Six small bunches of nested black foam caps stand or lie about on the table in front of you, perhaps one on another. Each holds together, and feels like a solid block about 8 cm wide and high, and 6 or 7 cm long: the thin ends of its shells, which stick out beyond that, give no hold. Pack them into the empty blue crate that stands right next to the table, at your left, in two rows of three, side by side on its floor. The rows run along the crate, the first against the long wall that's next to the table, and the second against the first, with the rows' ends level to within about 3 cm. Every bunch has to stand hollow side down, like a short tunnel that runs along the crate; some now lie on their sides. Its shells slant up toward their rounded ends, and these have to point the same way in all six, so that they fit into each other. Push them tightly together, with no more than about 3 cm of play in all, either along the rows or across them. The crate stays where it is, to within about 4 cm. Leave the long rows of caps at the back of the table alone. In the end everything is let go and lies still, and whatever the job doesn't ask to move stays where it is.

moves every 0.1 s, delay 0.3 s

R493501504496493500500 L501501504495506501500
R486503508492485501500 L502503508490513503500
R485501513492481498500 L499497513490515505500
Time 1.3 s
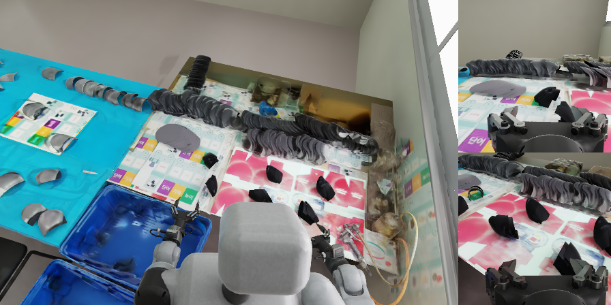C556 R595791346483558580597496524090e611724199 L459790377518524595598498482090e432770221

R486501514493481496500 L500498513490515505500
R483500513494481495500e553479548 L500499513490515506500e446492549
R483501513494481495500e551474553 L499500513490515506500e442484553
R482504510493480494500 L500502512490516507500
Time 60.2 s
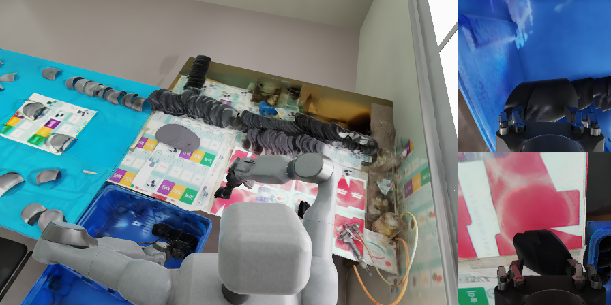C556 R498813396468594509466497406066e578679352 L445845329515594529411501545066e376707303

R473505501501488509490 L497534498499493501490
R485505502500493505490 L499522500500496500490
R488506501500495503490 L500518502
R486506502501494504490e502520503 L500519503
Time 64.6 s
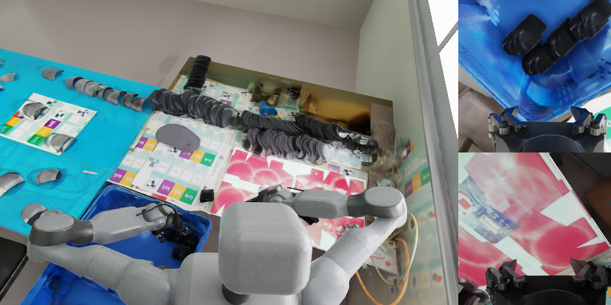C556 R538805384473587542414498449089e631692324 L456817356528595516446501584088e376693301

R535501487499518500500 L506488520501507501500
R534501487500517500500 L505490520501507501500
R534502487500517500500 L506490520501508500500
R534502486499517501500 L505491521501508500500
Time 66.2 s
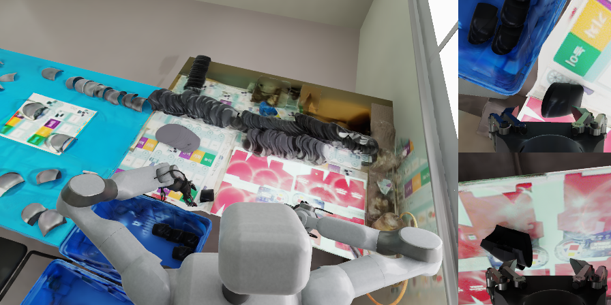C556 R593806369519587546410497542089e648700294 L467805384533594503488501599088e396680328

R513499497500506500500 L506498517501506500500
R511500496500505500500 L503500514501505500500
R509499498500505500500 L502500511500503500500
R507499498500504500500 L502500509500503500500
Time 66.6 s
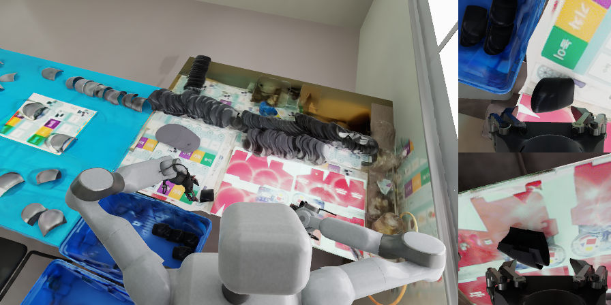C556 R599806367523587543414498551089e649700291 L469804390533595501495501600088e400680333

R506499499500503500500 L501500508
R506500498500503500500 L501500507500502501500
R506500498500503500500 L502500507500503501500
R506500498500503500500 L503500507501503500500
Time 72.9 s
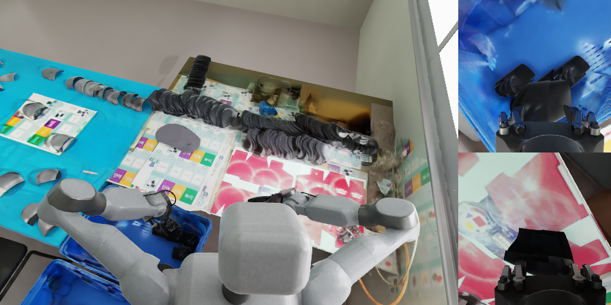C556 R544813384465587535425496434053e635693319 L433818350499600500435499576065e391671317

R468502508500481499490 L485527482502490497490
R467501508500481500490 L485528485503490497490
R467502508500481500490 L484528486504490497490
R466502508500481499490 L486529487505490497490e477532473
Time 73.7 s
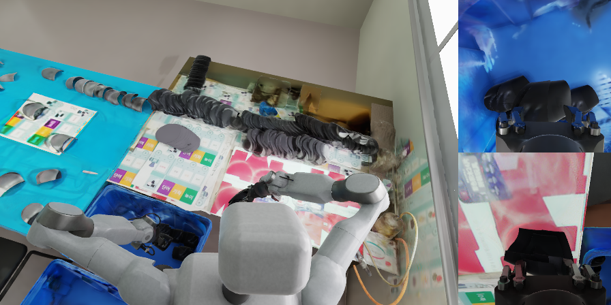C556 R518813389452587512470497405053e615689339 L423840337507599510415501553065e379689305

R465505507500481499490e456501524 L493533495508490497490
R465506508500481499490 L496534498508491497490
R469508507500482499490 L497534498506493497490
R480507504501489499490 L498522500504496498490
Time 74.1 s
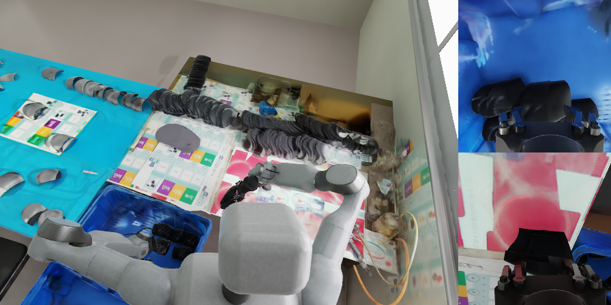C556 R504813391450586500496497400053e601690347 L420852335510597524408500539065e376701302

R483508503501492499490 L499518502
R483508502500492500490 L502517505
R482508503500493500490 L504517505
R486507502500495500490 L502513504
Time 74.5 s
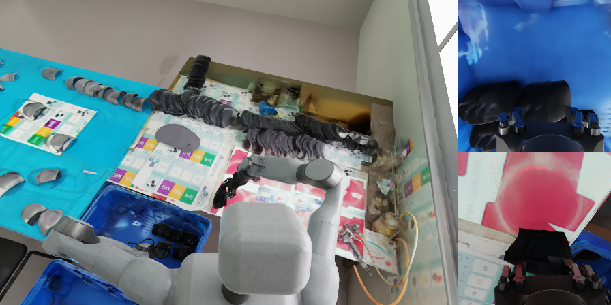C556 R496815393451587491514498401053e588692352 L420862334511595530405501533065e378711307

R491508501499497500490e494515503 L504508505
R495509500e499516502 L505505507
R496509500 L506504507
R498509500 L505504506
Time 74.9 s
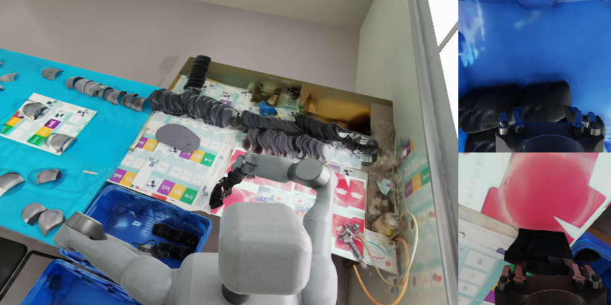C556 R490817394452587488522498402053e582695354 L421868335511595530406501533065e381715312

R499508500 L505503505
R497508499 L505503506
R497508500e502512500 L505503506
R498506500e503510500 L504501505
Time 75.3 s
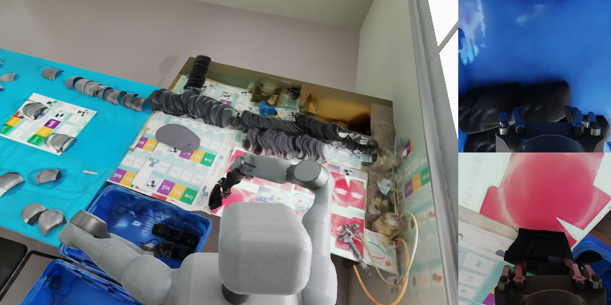C556 R489820394452587487522497402053e582699355 L423869337511595530406501533065e383717314

R499502499 L502500503
L500500502
L501500502
L501499503
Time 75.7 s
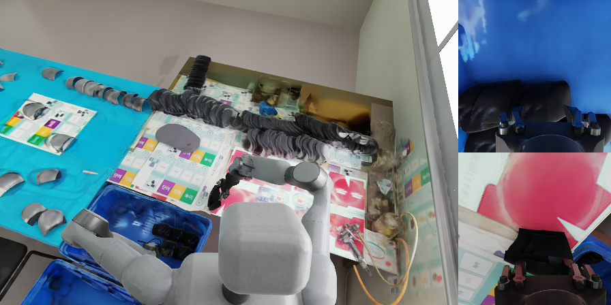C556 R488822394452587487522498402053e582702355 L424870338511595530406501533065e384718315

L501499503
L500500502
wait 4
R500500500500500500537 L500500500500500500514
R500499500500500500537 L500500500500500500513
R504487500500500500533 L500488500500500500511
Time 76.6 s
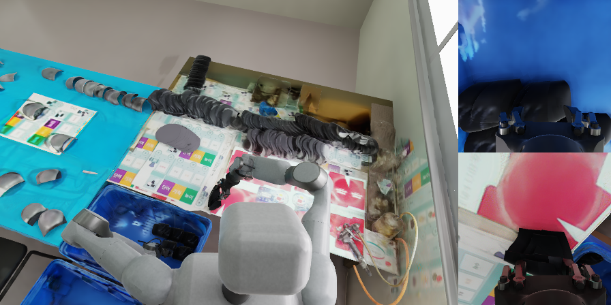C556 R489822394452587487522497402053e582702355 L424870338511594531406500533065e384718315

R508476501500500500515 L500476499
R514465502 L501463500501501500500
R519461502e525477490 L504456500502503499500
R524469499e527481489 L509458505506507496500
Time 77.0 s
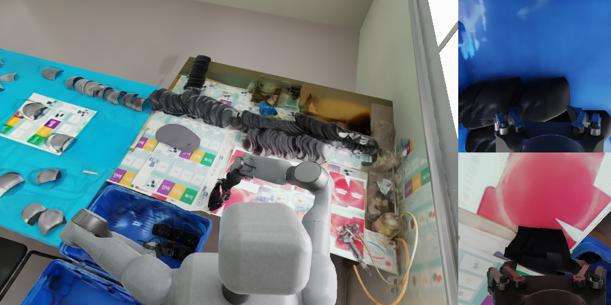C556 R490818394452587487522497402089e585699354 L424866339511594531406500533077e382714312

R525478498 L513463508508510495500e482482457
R519489496 L509477505505507497500e487491467
R521491496 L511477509506506496512
R526491493 L515473513507510495512
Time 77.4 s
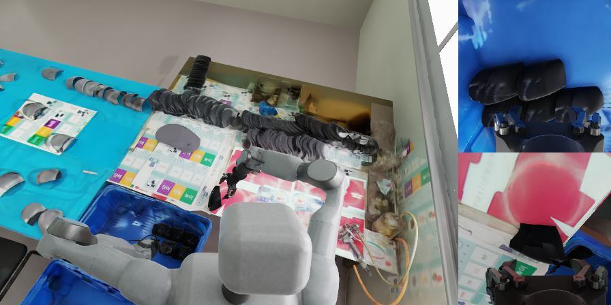C556 R498807394452587487522497402089e593692351 L426850341517591537410500543077e375705300

R522493495 L510480509505507496509
R522494495 L512479512506507496500
R525493493 L516476513507510494500
R522494495 L512480512505507495500
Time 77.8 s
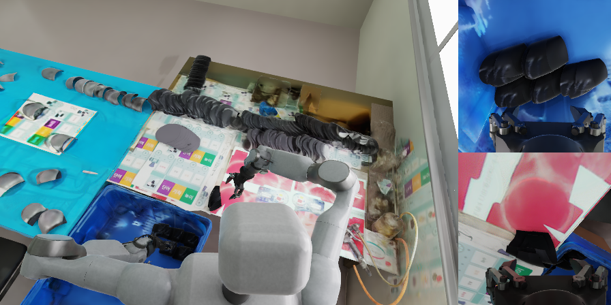C556 R507803392452587487521497402089e600689347 L431841346526587542415500552088e372702287

R523494495 L511481514505507496500
R527493492 L516477517507510494500
R522495495 L511484514505506495500
R523495495e512489489 L509486514504505496500e500494511
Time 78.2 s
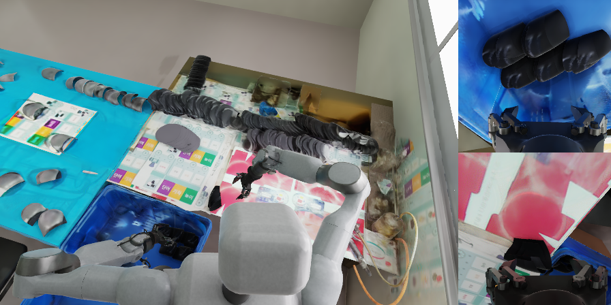C556 R515801390452587487522497402089e606686344 L436832350537581544423501563088e370703276

R527493492e515488486 L515483515505509495500
R535492492 L518482517506510494500
R534492492 L516485517505509494500
R534493491 L517487516504510494500
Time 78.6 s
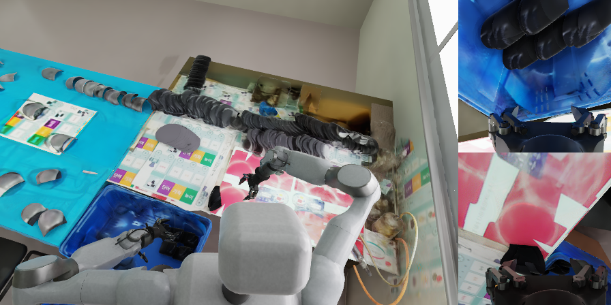C556 R525799388452587487522497403089e612684339 L442824357549574546430501572088e370704276

R534493491 L517488518504510494500
R534493492 L517490519504509494500
R534492492 L517491519504509494500
R534492491 L517493518503510494500
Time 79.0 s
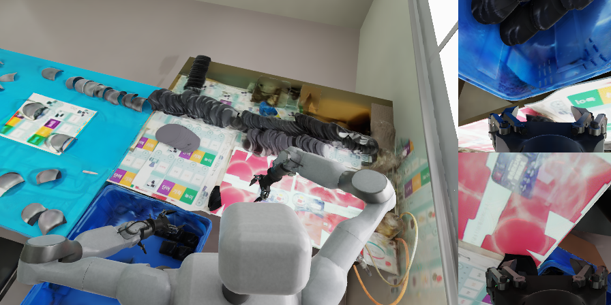C556 R538796385452587487522497403089e620681332 L450817364562565544441501581088e373699290

R533492491 L518493520503510493500e509510524
R533493491 L518494521504509493500e509516521
R533493492 L517495522504508493500
R534493492 L520496522503510493500
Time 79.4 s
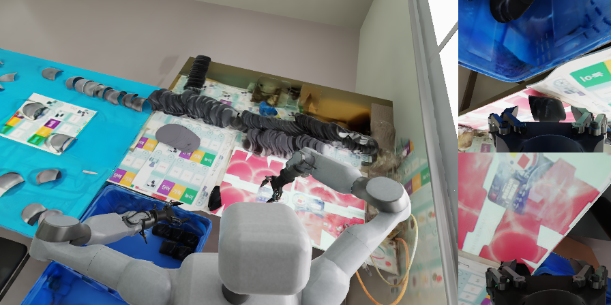C556 R551793382452587487522497403089e627680324 L458813372574556537454502589088e377699304

R531493493e511495480 L518497522502509493500e512521521
R521495495e507495486 L510500515501506496500e504521505
R518495497 L506501513501503497500
R517495496 L508500511501504496500
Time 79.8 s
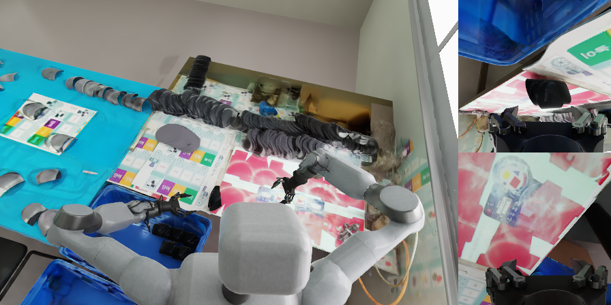C556 R563791379452587486522497403089e633680317 L466810381584545529467502594088e381705313

R517497497 L509499510501504497500
R514497497 L505501509501503498500e501518499
R511498498 L504500506501503498500e499520494
R509498499 L502500506500502498500
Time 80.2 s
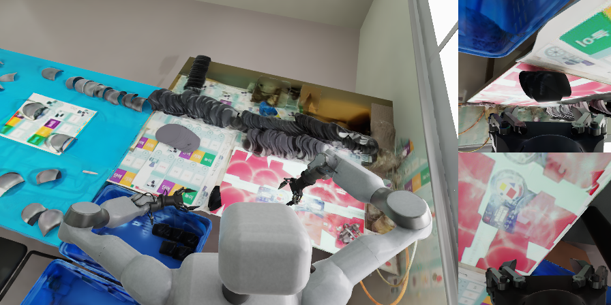C556 R570789378452587487522497403089e636679313 L469810385588541525472502596088e384712317

R508499499 L502501505
R507499498 L504501505500501499500e501513497
R507498498 L504500503500502498500e500516495
R507498498 L502500504501502498500
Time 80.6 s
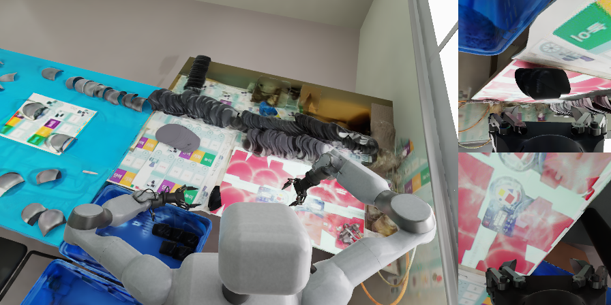C556 R573788377452587487522497402089e637679310 L471809388590538522476502597088e385717317

R505499499 L500501504
R503500500
Le498505495
Le498505495
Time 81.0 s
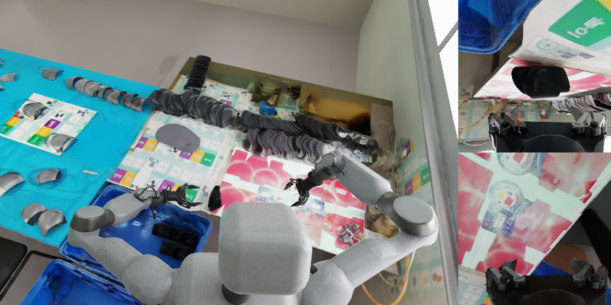C556 R576788376452587487522497402089e638680309 L472809389591536520478501598088e385721317

L498501499
L499501499
hold
hold
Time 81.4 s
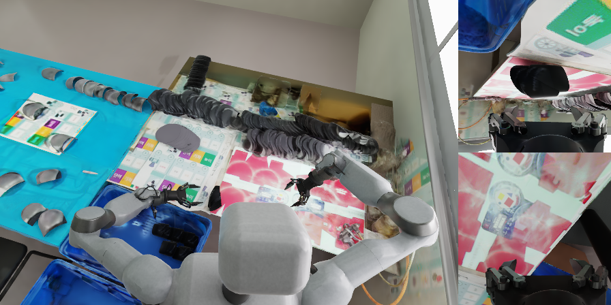C556 R576788377452587487522497402089e638680309 L473810389591536520478501598088e385722316

hold
hold
hold
hold
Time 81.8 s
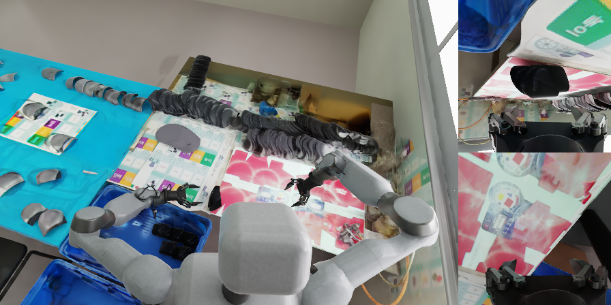C556 R576788376452587487522497402089e638680309 L473809390591536520478501598088e385722316

L506511499
L512523498
L519527499
L520526501e512527503
L521524504e512530500
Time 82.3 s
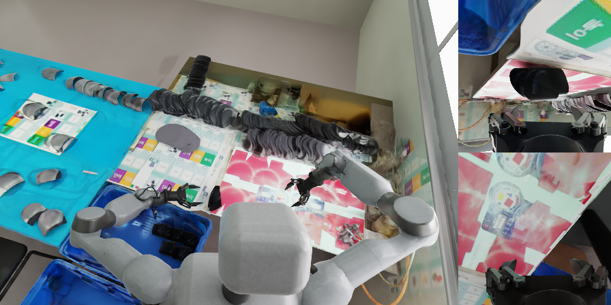C556 R576788376452587487522497402089e638680309 L475813389591536520478501598088e387725317

L521521505
L514513505
L505505502500499500460
L500500502500499500460e499505496
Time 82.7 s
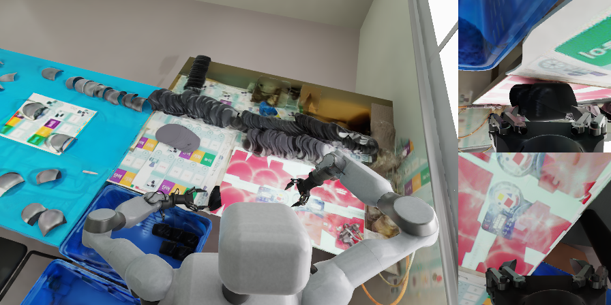C556 R576788376452587487522497402089e638680309 L483823390591536520478501598088e391733319

L500500500500500500460e499505496
L501499500500500499460
L500499501500500499460
L500500501500500500460
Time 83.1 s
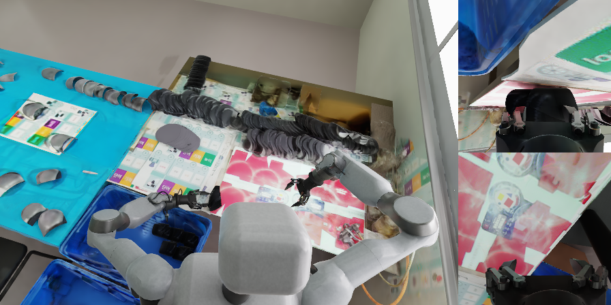C556 R576788376452587487522497402089e638680309 L484825391591536520478502598054e393736320

L501500500500500500460
L501492500
L501485500
L500472501
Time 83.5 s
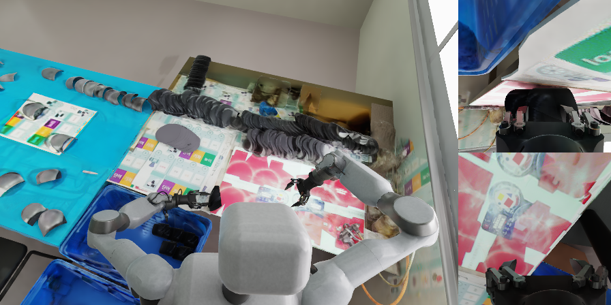C556 R576788376452587487522497402089e638680309 L484825391591536520478502597052e392735319

L501464501e483488484
L502474501e489495487
L503488500
L502500497
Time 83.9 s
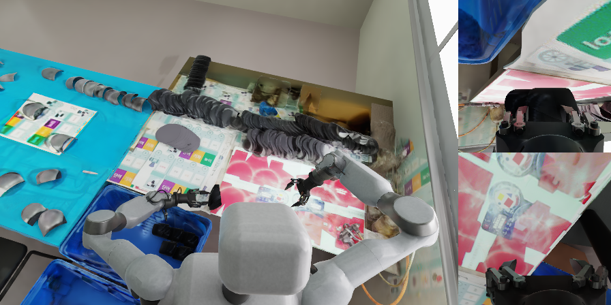C556 R576788376452587487522497402089e638680309 L483816391591537520478502597052e390733317

hold
hold
hold
hold
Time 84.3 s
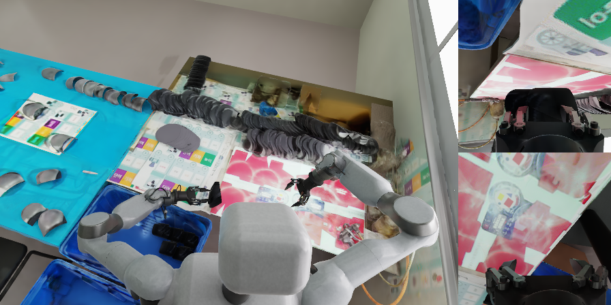C556 R576788376452587487522497402089e638680309 L484813391591536520478502597052e385729312

hold
L497482499499496506490
L493465497497492513490
L486456492498491513490
L484463484497493511490
L477479481496493511490
L475486483497493510490
L474493482497493510490
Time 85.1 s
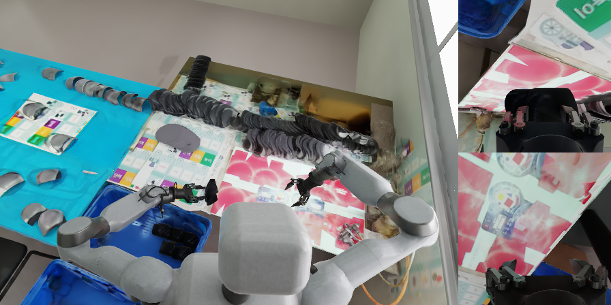C556 R576788376452587487522497402089e638680309 L477802388579554528465502594052e378719302

L472498482496493510490
L472502482496493510490
L471504484496493510490
L472507484495493510490
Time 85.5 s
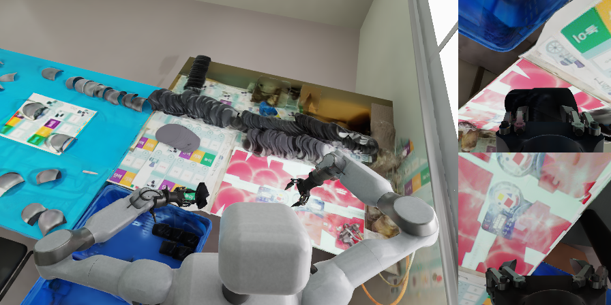C556 R576788376452587487522497402089e638680309 L466799381566567532455502589052e373711289

L472509484495493510490
L473512484494493510490
L473513485494493510490
L474514486494493509490
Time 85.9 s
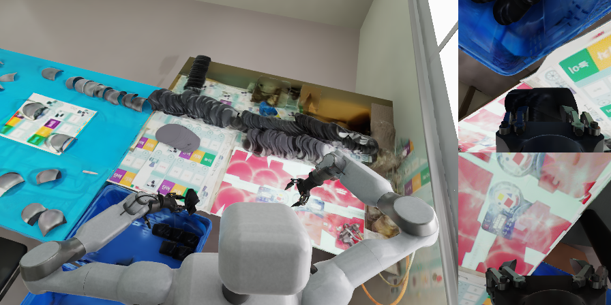C556 R576788376452587487522497402089e638680309 L454803374552579533446501584052e371708280

L474516486494492509490
L474518485493492509490
L475519484492493509490
L474520485492493509490
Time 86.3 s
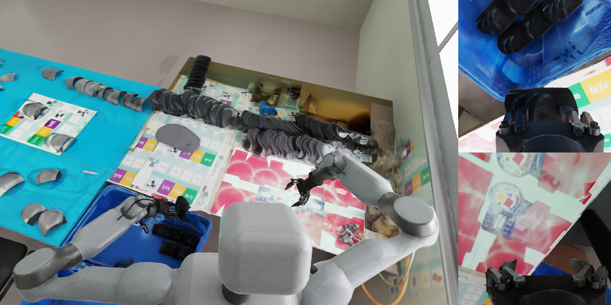C556 R576788376452587487522497402089e638680309 L442809368537588530437500577052e370707276

L475521485492492508490
L475521485492492508490
L474521486492493509490
L474521486491493508490
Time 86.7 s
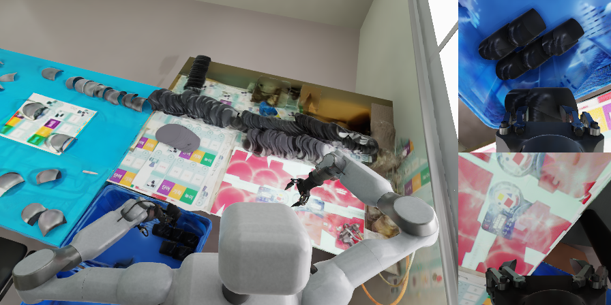C556 R576788376452587487522497402089e638680309 L432817362522595522429500570052e370707276

L475522486491492508490
L473522486491492508490
L471521486490492509490
L466522487489492510490e508478538
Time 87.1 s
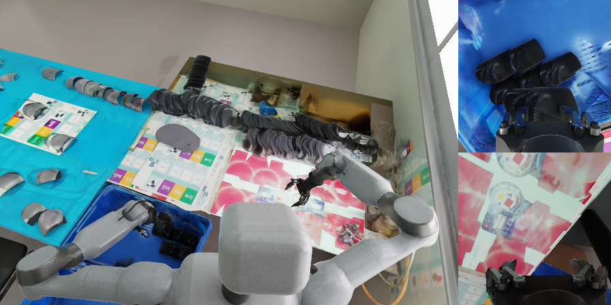C556 R576788376452587487522497402089e638680309 L423825356510599512422500562052e371706281

L464523487490492510490
L470524487490492508490
L474525488490492507490
L475528489490492507490
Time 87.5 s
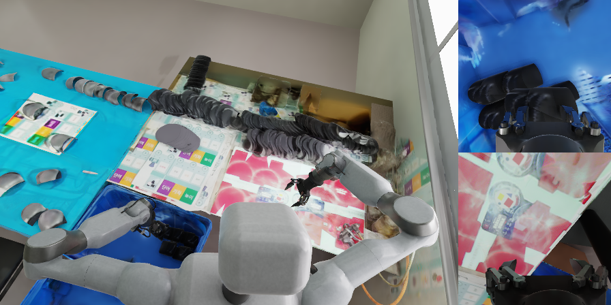C556 R576788376452587487522497402089e638680309 L413834350499600498415500553052e373701293

L477530489490493507490e522500547
L481531492489493507490e529503553
L482532495489493508490
L487535497490493506490
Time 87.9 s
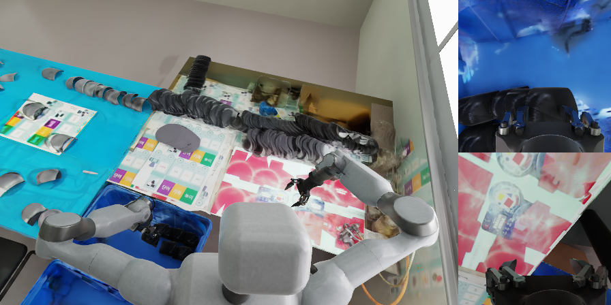C556 R576788376452587487522497402089e638680309 L406845345493598483410501543052e379702308

L492534500492494505490
L495521503496496503490e529511532
L498518504e527505527
L496517504
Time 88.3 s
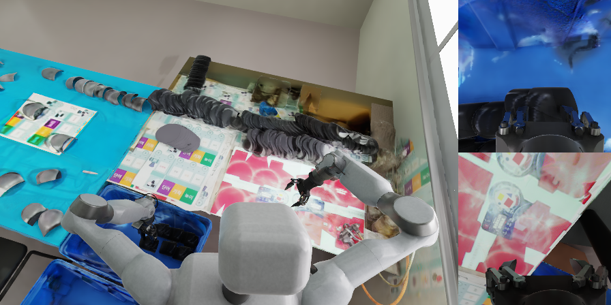C556 R576788376452587487522497402089e638680309 L402858343488594468406500535052e390707325

L499518502
L500514501e519508515
L504509504e522502518
L502505505
